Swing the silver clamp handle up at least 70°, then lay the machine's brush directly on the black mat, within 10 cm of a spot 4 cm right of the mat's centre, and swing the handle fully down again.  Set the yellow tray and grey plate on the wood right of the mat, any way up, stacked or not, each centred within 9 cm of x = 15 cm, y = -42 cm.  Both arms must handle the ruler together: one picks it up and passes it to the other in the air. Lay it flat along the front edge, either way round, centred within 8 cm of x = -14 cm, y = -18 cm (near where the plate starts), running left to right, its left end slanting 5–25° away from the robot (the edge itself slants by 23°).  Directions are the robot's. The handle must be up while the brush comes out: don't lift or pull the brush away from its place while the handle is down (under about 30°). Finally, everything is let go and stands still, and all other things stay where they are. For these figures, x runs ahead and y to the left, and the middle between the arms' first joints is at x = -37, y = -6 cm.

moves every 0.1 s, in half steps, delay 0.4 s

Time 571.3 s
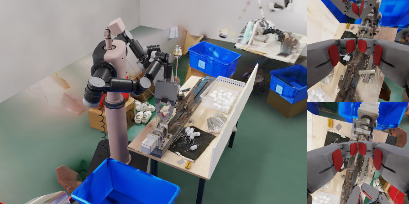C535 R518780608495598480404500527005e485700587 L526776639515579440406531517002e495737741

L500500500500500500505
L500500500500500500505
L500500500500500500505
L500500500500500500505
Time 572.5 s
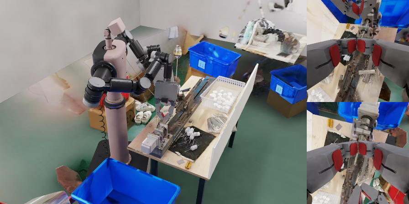C535 R518780608495598480404500527005e485700587 L526776639515579440406531517000e495737741

L500500500500500500505
L500500500500500500505
L500500500500500500505
L500500500500500500505
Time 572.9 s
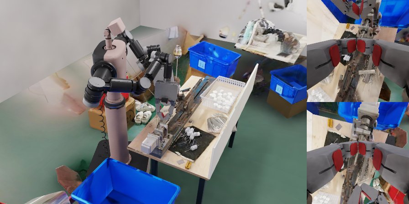C535 R518780608495598480404500527004e485700587 L526776639515579440406531517000e495737741

hold
L500500500500500500505
L500500500500500500505
L500500500500500500505
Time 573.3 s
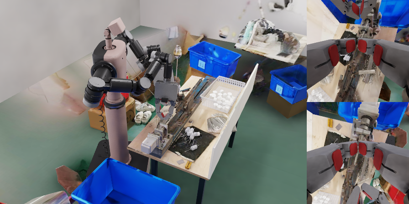C535 R518780608495598480404500527006e485700587 L526776639515579440406531517003e495737741

L500500500500500500505
L500500500500500500505
L500500500500500500505
L500500500500500500505
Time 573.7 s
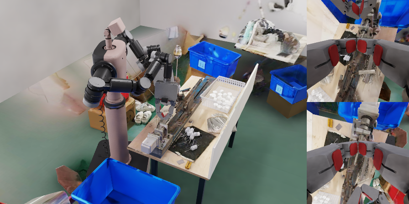C535 R518780608495598480404500527006e485700587 L526776639515579440406531517003e495737741

L500500500500500500505
hold
L500500500500500500505
L500500500500500500505
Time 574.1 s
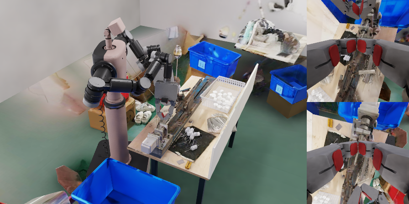C535 R518780608495598480404500527004e485700587 L526776639515579440406531517003e495737741

L500500500500500500505
L500500500500500500505
L500500500500500500505
L500500500500500500505
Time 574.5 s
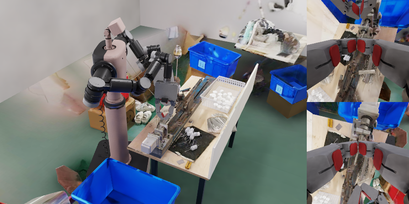C535 R518780608495598480404500527006e485700587 L526776639515579440406531517000e495737741

L500500500500500500505
L500500500500500500505
hold
L500500500500500500505
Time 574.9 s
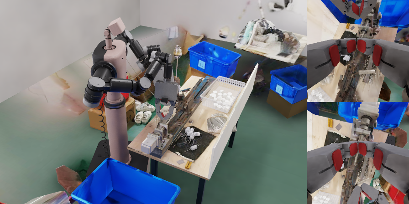C535 R518780608495598480404500527006e485700587 L526776639515579440406531517000e495737741

L500500500500500500505
L500500500500500500505
L500500500500500500505
L500500500500500500505
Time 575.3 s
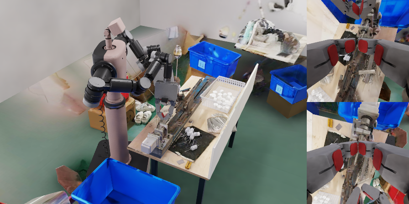C535 R518780608495598480404500527004e485700587 L526776639515579440406531517003e495737741

L500500500500500500505
L500500500500500500505
L500500500500500500505
L500500500500500500505
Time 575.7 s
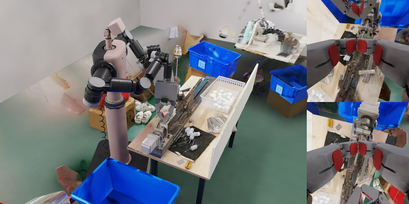C535 R518780608495598480404500527006e485700587 L526776639515579440406531517002e495737741

L500500500500500500505
L500500500500500500505
L500500500500500500505
L500500500500500500505
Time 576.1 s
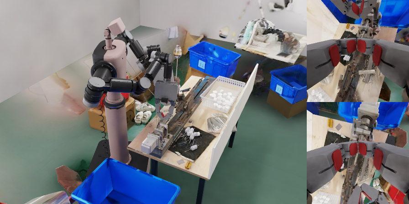C535 R518780608495598480404500527006e485700587 L526776639515579440406531517003e495737741

L500500500500500500505
L500500500500500500505
L500500500500500500505
L500500500500500500505
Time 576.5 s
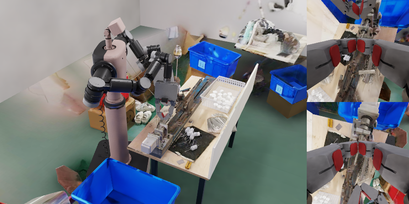C535 R518780608495598480404500527004e485700587 L526776639515579440406531517000e495737741

L500500500500500500505
L500500500500500500505
L500500500500500500505
L500500500500500500505
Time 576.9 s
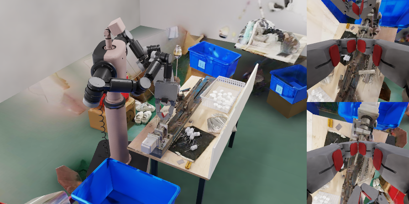C535 R518780608495598480404500527005e485700587 L526776639515579440406531517000e495737741

hold
L500500500500500500505
L500500500500500500505
L500500500500500500505
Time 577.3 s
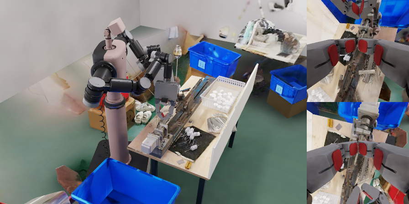C535 R518780608495598480404500527006e485700587 L526776639515579440406531517003e495737741

L500500500500500500505
L500500500500500500505
L500500500500500500505
L500500500500500500505
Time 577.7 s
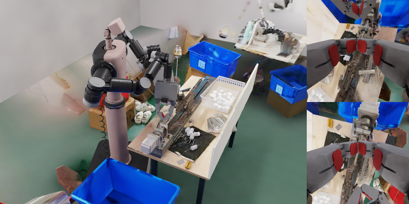C535 R518780608495598480404500527005e485700587 L526776639515579440406531517003e495737741

L500500500500500500505
hold
L500500500500500500505
L500500500500500500505
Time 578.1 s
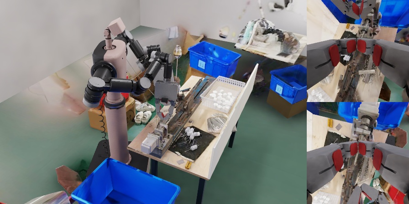C535 R518780608495598480404500527005e485700587 L526776639515579440406531517003e495737741

L500500500500500500505
L500500500500500500505
L500500500500500500505
L500500500500500500505
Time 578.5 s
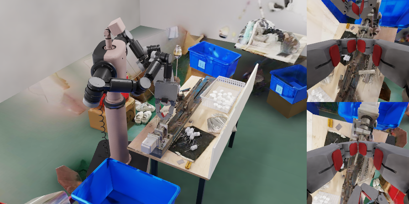C535 R518780608495598480404500527006e485700587 L526776639515579440406531517000e495737741

L500500500500500500505
L500500500500500500505
hold
L500500500500500500505
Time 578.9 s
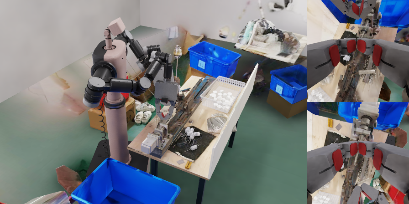C535 R518780608495598480404500527005e485700587 L526776639515579440406531517000e495737741

L500500500500500500505
L500500500500500500505
L500500500500500500505
L500500500500500500505
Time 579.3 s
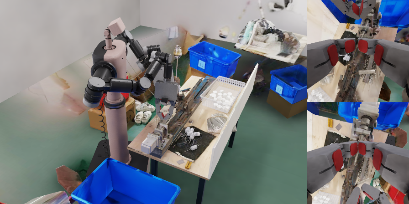C535 R518780608495598480404500527004e485700587 L526776639515579440406531517003e495737741

L500500500500500500505
L500500500500500500505
L500500500500500500505
L500500500500500500505
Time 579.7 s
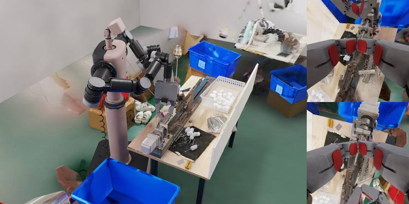C535 R518780608495598480404500527006e485700587 L526776639515579440406531517002e495737741

L500500500500500500505
hold
L500500500500500500505
L500500500500500500505
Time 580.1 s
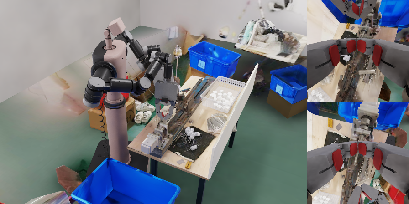C535 R518780608495598480404500527005e485700587 L526776639515579440406531517003e495737741

L500500500500500500505
L500500500500500500505
L500500500500500500505
L500500500500500500505
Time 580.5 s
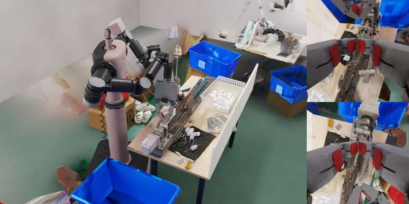C535 R518780608495598480404500527004e485700587 L526776639515579440406531517000e495737741

L500500500500500500505
L500500500500500500505
hold
L500500500500500500505
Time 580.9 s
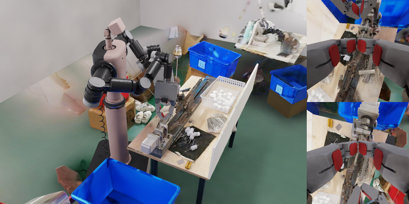C535 R518780608495598480404500527006e485700587 L526776639515579440406531517000e495737741

L500500500500500500505
L500500500500500500505
L500500500500500500505
L500500500500500500505
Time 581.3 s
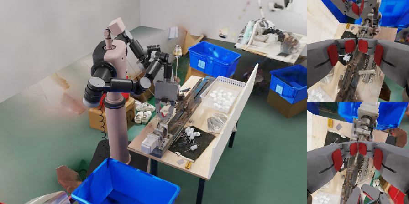C535 R518780608495598480404500527006e485700587 L526776639515579440406531517003e495737741

L500500500500500500505
L500500500500500500505
L500500500500500500505
hold
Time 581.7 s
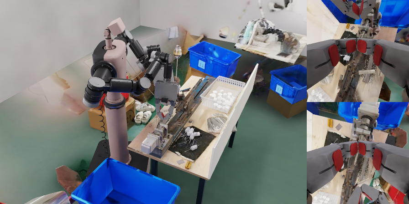C535 R518780608495598480404500527004e485700587 L526776639515579440406531517003e495737741

L500500500500500500505
L500500500500500500505
L500500500500500500505
L500500500500500500505
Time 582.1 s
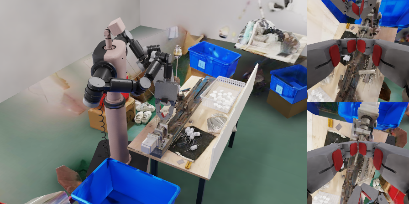C535 R518780608495598480404500527006e485700587 L526776639515579440406531517001e495737741

L500500500500500500505
L500500500500500500505
L500500500500500500505
L500500500500500500505
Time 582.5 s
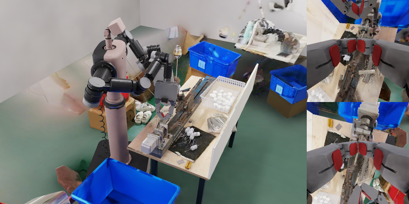C535 R518780608495598480404500527006e485700587 L526776639515579440406531517000e495737741

hold
L500500500500500500505
L500500500500500500505
L500500500500500500505
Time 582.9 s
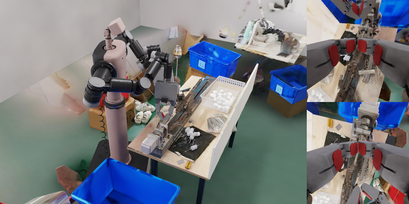C535 R518780608495598480404500527004e485700587 L526776639515579440406531517002e495737741

L500500500500500500505
L500500500500500500505
L500500500500500500505
L500500500500500500505
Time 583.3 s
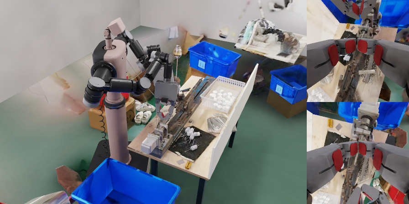C535 R518780608495598480404500527005e485700587 L526776639515579440406531517003e495737741

L500500500500500500505
L500500500500500500505
L500500500500500500505
hold
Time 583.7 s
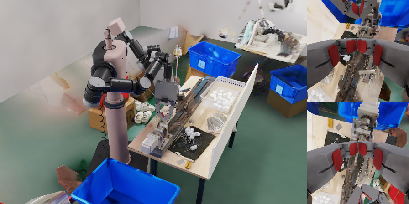C535 R518780608495598480404500527006e485700587 L526776639515579440406531517003e495737741

L500500500500500500505
L500500500500500500505
L500500500500500500505
L500500500500500500505
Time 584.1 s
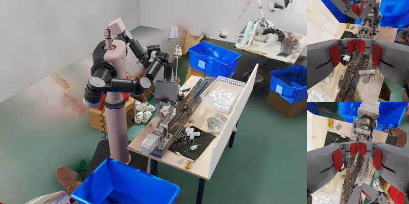C535 R518780608495598480404500527005e485700587 L526776639515579440406531517000e495737741

L500500500500500500505
L500500500500500500505
L500500500500500500505
L500500500500500500505
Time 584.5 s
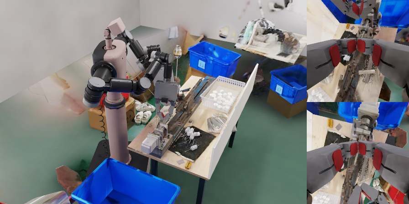C535 R518780608495598480404500527005e485700587 L526776639515579440406531517000e495737741

L500500500500500500505
L500500500500500500505
hold
L500500500500500500505
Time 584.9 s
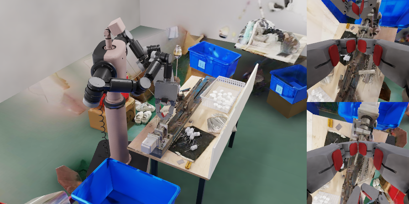C535 R518780608495598480404500527006e485700587 L526776639515579440406531517001e495737741

L500500500500500500505
L500500500500500500505
L500500500500500500505
L500500500500500500505
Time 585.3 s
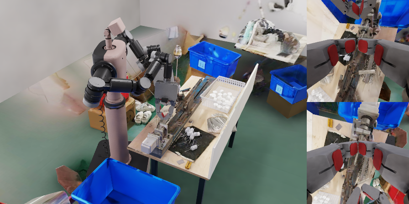C535 R518780608495598480404500527005e485700587 L526776639515579440406531517003e495737741

L500500500500500500505
L500500500500500500505
L500500500500500500505
hold
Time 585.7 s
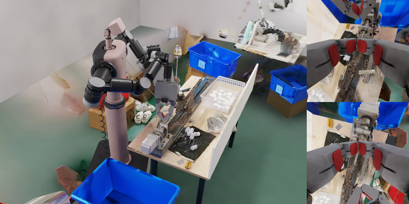C535 R518780608495598480404500527004e485700587 L526776639515579440406531517003e495737741

L500500500500500500505
L500500500500500500505
L500500500500500500505
L500500500500500500505
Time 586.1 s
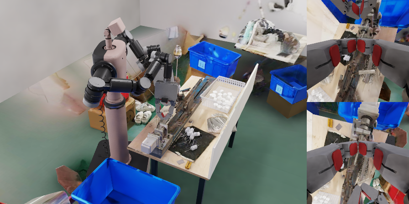C535 R518780608495598480404500527006e485700587 L526776639515579440406531517000e495737741

L500500500500500500505
L500500500500500500505
L500500500500500500505
L500500500500500500505
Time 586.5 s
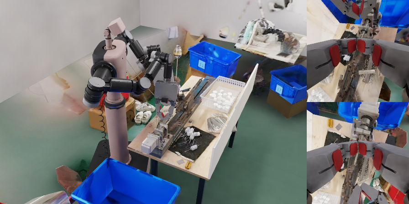C535 R518780608495598480404500527005e485700587 L526776639515579440406531517000e495737741

hold
L500500500500500500505
L500500500500500500505
L500500500500500500505
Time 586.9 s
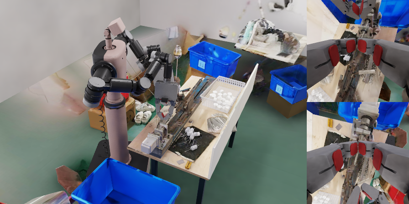C535 R518780608495598480404500527004e485700587 L526776639515579440406531517002e495737741

L500500500500500500505
L500500500500500500505
L500500500500500500505
L500500500500500500505
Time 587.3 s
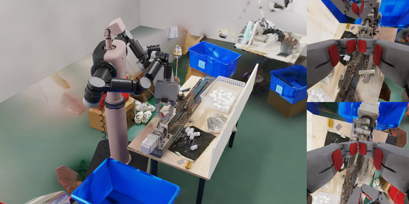C535 R518780608495598480404500527006e485700587 L526776639515579440406531517003e495737741

L500498500500500500505
hold
L494510503499506493511
L486518506499514486511
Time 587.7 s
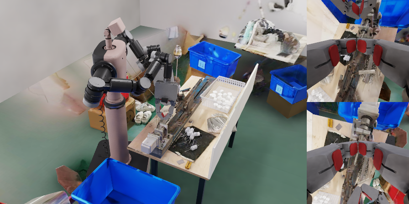C535 R518780608495598480404500527006e485700587 L526776639515579440406531517003e495737741

L480524508498516483500
L488516505498508490500e476534503
L488516505498510490510e470538498
L483516502497514485512
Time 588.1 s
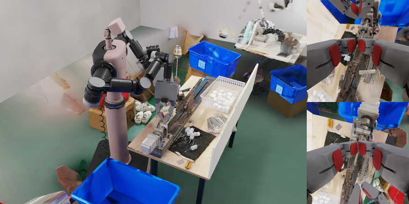C535 R518780608495598480404500527004e485700587 L524778640516578439409535521013e494740743

L480524508498514483500
L486516506498508490500
L488516505498510490510e462536496
L486518506499514486514e450544496
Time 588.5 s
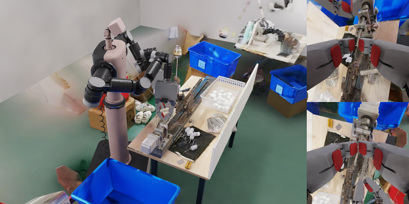C535 R518780608495598480404500527006e485700587 L522781640519575436415545528023e489747745

L478522507497514485500
L486514504498508490500
L488518505498510490510e461528502
L486520504497514485517e447536506
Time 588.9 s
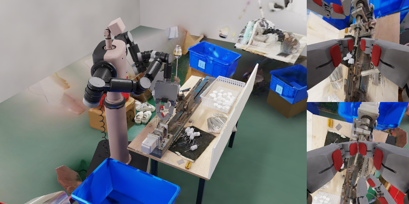C535 R518780608495598480404500527006e485700587 L519785642520572433423553534033e483754749

L481524506497514485500
L484524505498516483512
L486528506499516481511e449528523
L487528507498514483500e442528512
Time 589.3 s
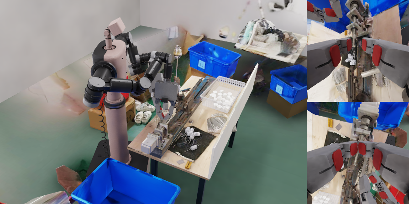C535 R518780608495598480404500527004e485700587 L516788643521568430432562540043e475761752

L486526501498510487508
L491528504498508487506
L490530502497508485500e441520514
L491532504499506486506e431520506
